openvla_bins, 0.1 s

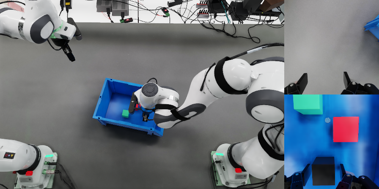R 26 119 1055, -3 40 92, 19 -90 39, 59. L -384 -211 931, -2 40 92, 51 79 -33, 74. Camera 1037, 3 -39 -92

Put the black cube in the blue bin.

128 127 126 128 128 128 170 128 128 128 128 128 128 211
